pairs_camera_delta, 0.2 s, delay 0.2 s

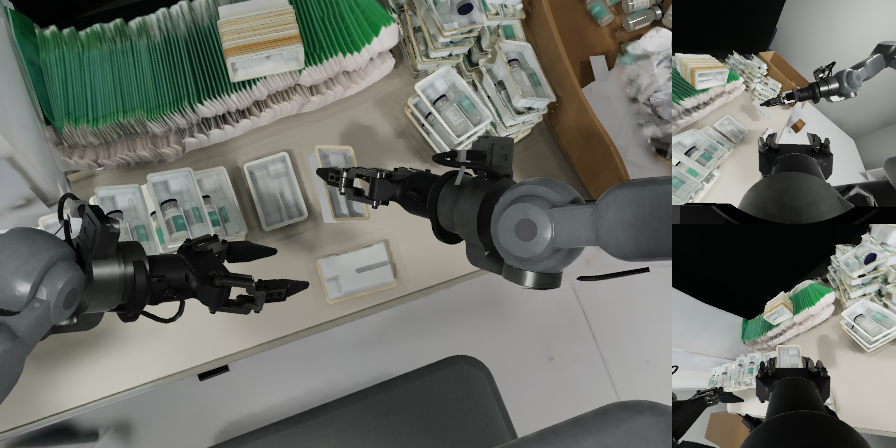R 7 -61 1259, -65 -21 73, 75 -3 66, 59. L -55 49 1159, 84 -5 55, 50 46 -73, 75. Camera 1336, 0 -26 -97

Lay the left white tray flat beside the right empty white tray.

R: position x=-11 y=-17 z=+33 rotation rx=+4.2 ry=+15.6 rz=-6.5 grip=-2 | L: position x=-5 y=-2 z=+12 rotation rx=+8.0 ry=-8.9 rz=+12.8 grip=+1
